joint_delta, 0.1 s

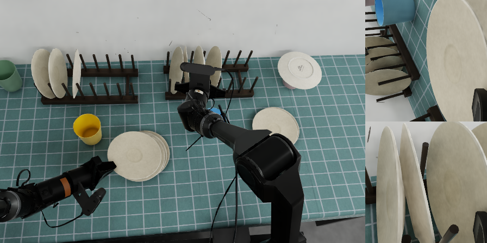R joints 31 118 -71 90 -40 -66, 498 -172 130, 80 -27 -53, -25 -96 11, 3. L joints -14 90 -15 53 -48 73, 244 102 93, 45 -72 -53, -29 44 -85, 3. Camera -1 -6 910, 42 -11 -90, -7 -99 9

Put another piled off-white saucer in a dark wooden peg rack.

R498500500501503500497 L500500500500500500497
